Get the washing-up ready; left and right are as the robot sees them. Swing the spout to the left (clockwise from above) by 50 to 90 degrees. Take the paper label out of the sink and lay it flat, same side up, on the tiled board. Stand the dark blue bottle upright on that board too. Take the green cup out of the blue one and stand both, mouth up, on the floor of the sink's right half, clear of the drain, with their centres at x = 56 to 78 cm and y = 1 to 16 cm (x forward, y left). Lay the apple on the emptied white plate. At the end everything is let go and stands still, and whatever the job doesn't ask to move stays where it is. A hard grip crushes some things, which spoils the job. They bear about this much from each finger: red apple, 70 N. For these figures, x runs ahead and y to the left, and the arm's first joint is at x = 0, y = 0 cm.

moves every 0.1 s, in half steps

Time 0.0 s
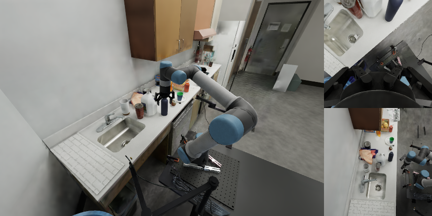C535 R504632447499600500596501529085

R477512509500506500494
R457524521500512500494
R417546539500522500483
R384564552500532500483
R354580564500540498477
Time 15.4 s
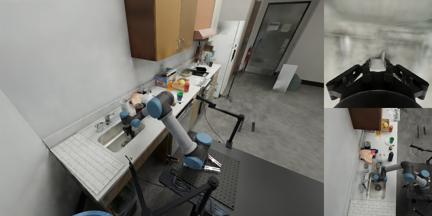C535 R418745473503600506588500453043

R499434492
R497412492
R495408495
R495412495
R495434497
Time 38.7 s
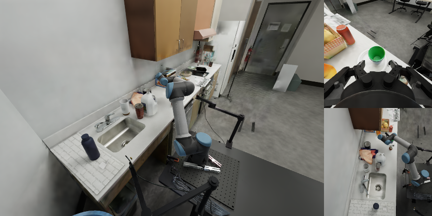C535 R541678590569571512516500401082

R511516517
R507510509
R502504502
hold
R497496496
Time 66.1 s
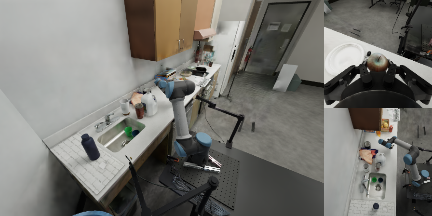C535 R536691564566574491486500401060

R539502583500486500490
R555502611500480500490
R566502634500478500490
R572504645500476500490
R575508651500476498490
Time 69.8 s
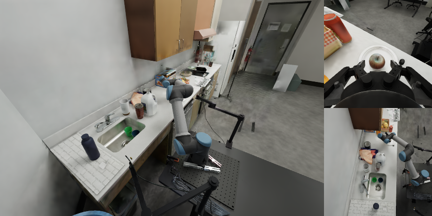C535 R546692601567574505507500400082

R424430495
R445454496
R465478497
R479492497
R488500498
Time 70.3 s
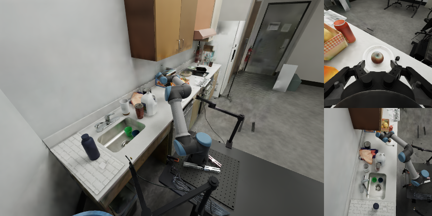C535 R539684600567574505507500400082

R490504498
R492506499
R496506499
R498504500
hold
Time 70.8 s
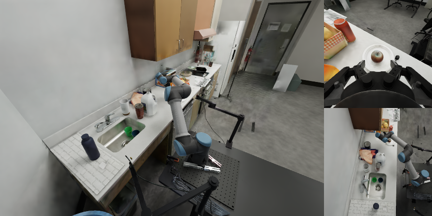C535 R537685600567574504507500400082

hold
hold
hold
hold
hold
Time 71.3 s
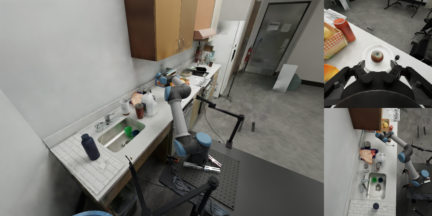C535 R537685600567574504507500400082

hold
hold
hold
hold
hold
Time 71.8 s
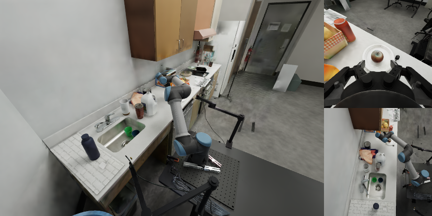C535 R537685600567574505507500400082

hold
hold
hold
hold
hold
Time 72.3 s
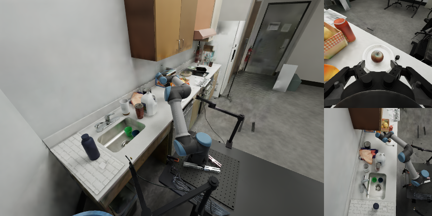C535 R537685600567574505507500400082

done
